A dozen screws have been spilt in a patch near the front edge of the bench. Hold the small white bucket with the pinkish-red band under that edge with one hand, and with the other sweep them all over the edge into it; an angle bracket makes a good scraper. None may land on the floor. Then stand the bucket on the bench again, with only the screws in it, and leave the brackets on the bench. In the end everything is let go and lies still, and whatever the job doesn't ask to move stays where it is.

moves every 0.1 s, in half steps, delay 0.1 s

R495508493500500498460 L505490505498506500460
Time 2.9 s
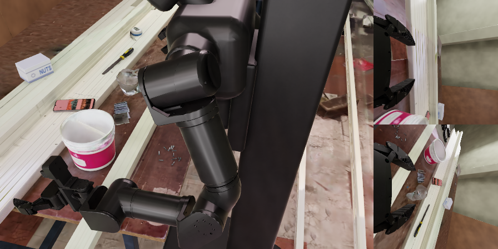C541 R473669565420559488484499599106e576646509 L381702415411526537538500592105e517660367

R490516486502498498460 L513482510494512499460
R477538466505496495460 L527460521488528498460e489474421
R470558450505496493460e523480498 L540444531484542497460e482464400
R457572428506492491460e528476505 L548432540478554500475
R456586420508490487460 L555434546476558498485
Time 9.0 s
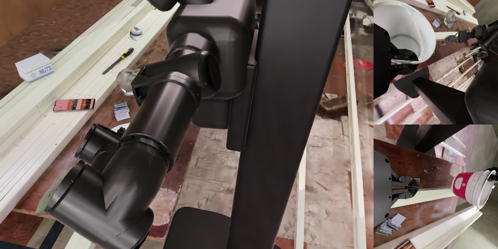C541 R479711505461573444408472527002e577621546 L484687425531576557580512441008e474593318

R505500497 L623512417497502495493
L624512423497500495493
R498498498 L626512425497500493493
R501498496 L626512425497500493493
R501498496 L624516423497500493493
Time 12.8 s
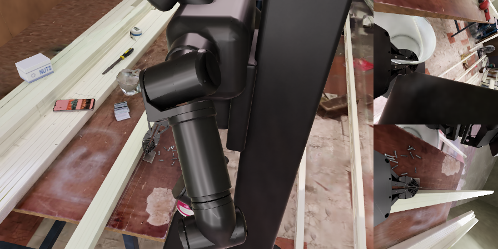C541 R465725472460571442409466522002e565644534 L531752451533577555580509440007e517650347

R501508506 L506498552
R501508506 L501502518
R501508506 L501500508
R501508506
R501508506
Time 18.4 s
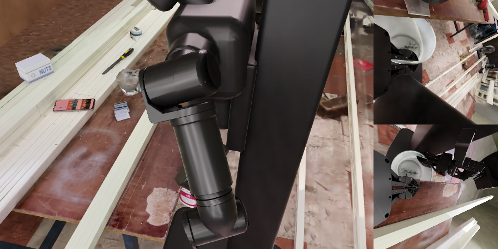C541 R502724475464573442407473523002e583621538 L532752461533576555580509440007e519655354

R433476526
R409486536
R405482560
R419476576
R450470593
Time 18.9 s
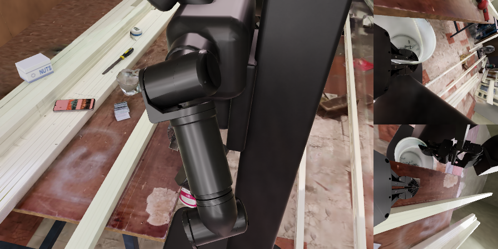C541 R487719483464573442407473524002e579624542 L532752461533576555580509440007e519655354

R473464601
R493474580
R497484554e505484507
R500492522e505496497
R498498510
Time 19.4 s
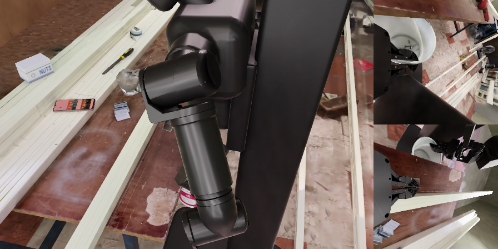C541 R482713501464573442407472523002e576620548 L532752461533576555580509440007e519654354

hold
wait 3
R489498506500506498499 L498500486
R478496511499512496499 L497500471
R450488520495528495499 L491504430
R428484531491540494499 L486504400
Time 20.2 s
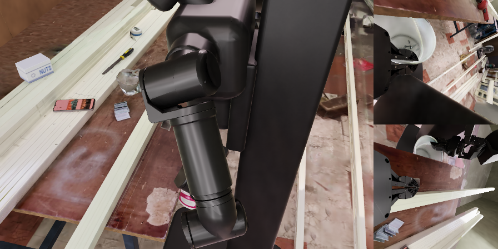C541 R479713503462574445408475531002e576622546 L532751457533576556580509440007e518653351

R409484538489550492499 L482508373
R396488544489558490499 L481504367
R392488539489560492499 L487504358
R390490539487558492499 L493504357
R392492539487558492499 L511506358
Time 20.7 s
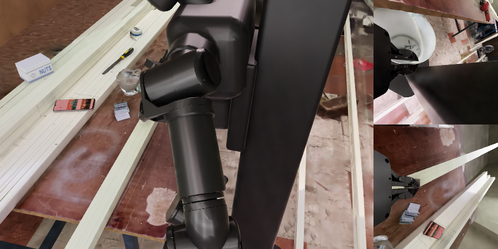C541 R457712515446575461432488573002e572635537 L528752426533576556580510441007e511640333

R390490539489556492499e420594446 L527506359
R408496528491546494499 L543502373
R420502521492536499499 L547502384
R451532514494522497499 L538486417
R468550507496514499499 L530472440
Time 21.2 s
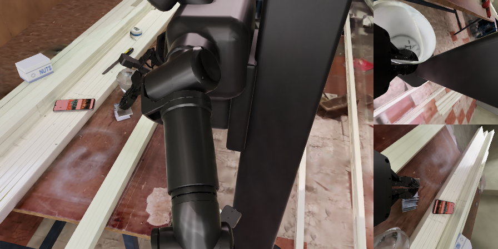C541 R436714524439576480467498594002e556653526 L535752397532576556580510441007e506627323

R488562502498508500499 L516434474
R496564497 L506408489
R501548496 L502380498
R501530496 L504366501
R498510498 L508358501
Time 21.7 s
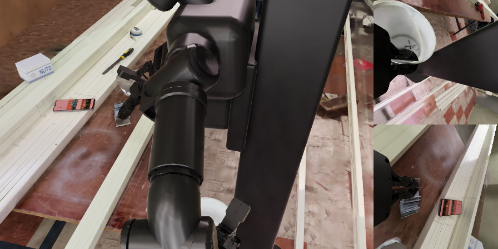C541 R434727525438576482472500596002e553656522 L537732391532577555580509441007e496610317

L508358501
L512364502
L510370502
L494398509
L479424515
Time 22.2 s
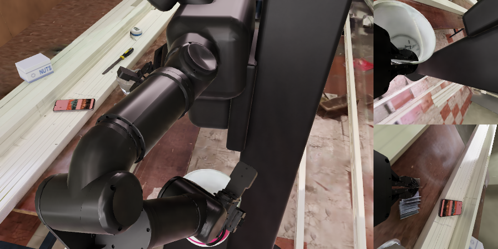C541 R434728525438576482472500596002e553656522 L537699392532577556580510441007e472588319

L442456535
L417474549
L390484565
L381486572
L372486576503502505493
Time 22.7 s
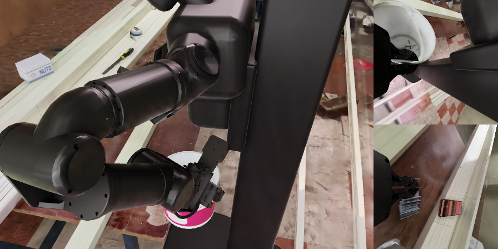C541 R434728525438576482472500596002e552656522 L520690402534576555580506441007e462578325

L372486576503502505493
L371488580505502507493
L371490582505500507493
L373492585503500507493
L374492587503500507493
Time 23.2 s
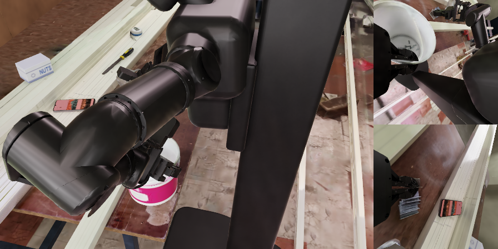C541 R434728525438576482472500596002e552656522 L491688420536576554579506439007e467585323

L378490592503496505493
L370490600504492503493e571760574
L365488618506494503493e481702614
L376488612506500503493
L387496599
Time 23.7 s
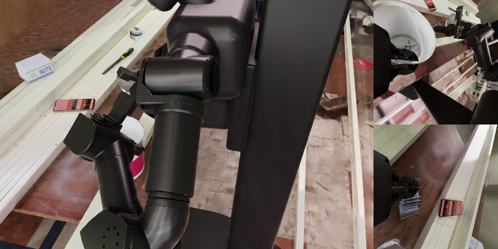C541 R434728525438576482472500596002e552656522 L464687442534576555580507440007e483635332

L389500595
L401502585
L411506577
L435528552
L456546535
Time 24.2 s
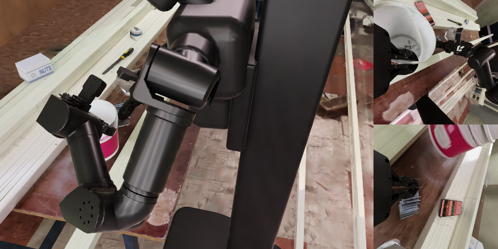C541 R434728525438576482472500596002e552656522 L440689463534576555579508440007e466649356

L479564515
L491568505
L498552498
L501534496
L498512500
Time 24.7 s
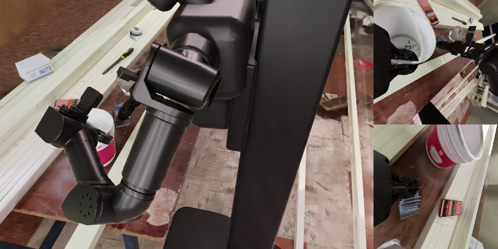C541 R434728525438576482472500596002e552656522 L436702466534576555579508440007e465651361

L500506500
hold
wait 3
R500500500500500500514 L500502500500498500526
R500500500500500500512 L500500500500498500526
R500500500500498500510 L498500498500500500521
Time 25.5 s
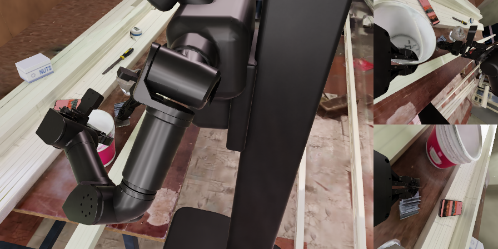C541 R434728525438576482472500596006e552656522 L437703467534576556580508440016e465651361

R498496502 L498500498500500500508
R498496502 L496500497
R498496502
R496496501
R496496501
R505486505 L493490491500500500540
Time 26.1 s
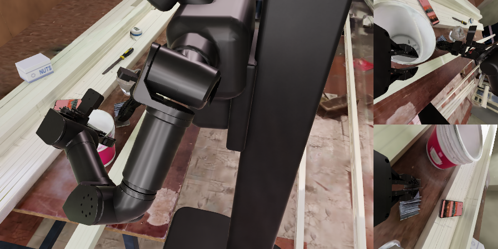C541 R434728524438577481471500596012e553656522 L437703467534576556580509440030e465651361

R515478508 L489478482500500500540
R534450516500500500540 L476452462500500502540
R549428520500500500540 L466430448500500502540
R555418525502500502540 L459420443500498502536
R559420524502500502540 L459420443500498502525
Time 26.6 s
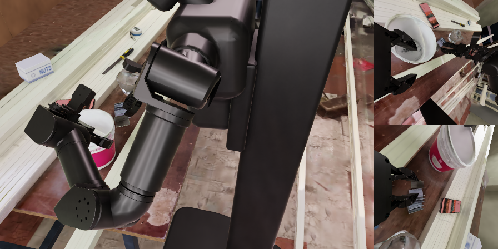C541 R442718526439577481471501596045e560653524 L433693459534576555579508440086e464647356

R543440519502500502540 L468442458500500502513
R526460514504500501540 L478462472
R511480506502500500529 L492482487
R502488502502500502517 L495494493
R498494502500500502507
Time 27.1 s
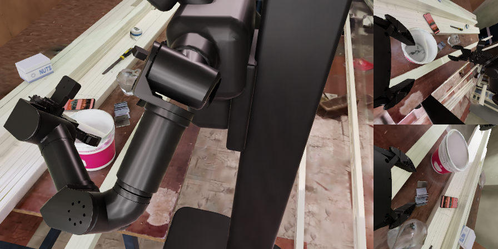C541 R450709529439577482472501596101e568648524 L427682451534576556580509440105e462643351

R496494501
R495494503
R495494503
R497494504
R498494502
R498494502
R496494501
R496494501
R496494501
R496494501
R496494501
R498496502
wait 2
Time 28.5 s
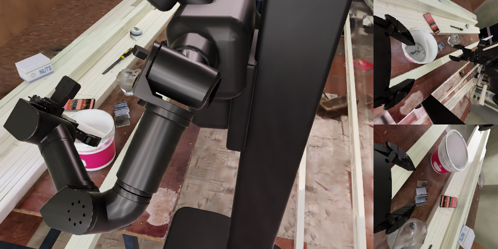C541 R450708529438577481472501596106e568648524 L427682451534576555580509440105e462643351

hold
hold
hold
hold
hold
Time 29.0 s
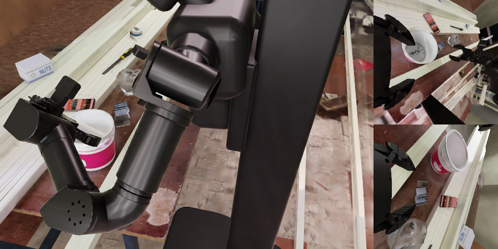C541 R450708530438576481472500596106e568647524 L427682451534576555580509440105e462643351

hold
hold
hold
hold
hold
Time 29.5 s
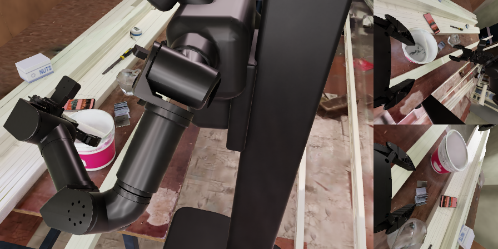C541 R450708530438576481472500596106e568647524 L427682451534576555580509440105e462643351

done
